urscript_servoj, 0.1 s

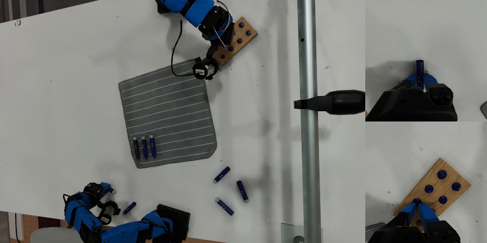R joints -47 5 25 59 33, -153 -185 28, -1 1 -100, -99 16 1, 4. L joints -84 29 -4 64 -97, 225 243 13, 1 0 -100, -41 -91 0, 12. Camera -263 -25 665, 34 7 -94, -94 -1 -34
servoj([-0.8247, 0.0798, 0.4440, 1.0332, 0.5714]) # right
rq_move(245) # right
servoj([-1.4644, 0.5078, -0.0659, 1.1155, -1.6963]) # left
rq_move(229) # left

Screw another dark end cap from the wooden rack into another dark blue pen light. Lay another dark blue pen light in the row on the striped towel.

servoj([-0.8265, 0.0798, 0.4440, 1.0332, 0.5714]) # right
rq_move(255) # right
servoj([-1.4518, 0.4616, -0.0788, 1.1735, -1.6836]) # left
rq_move(255) # left
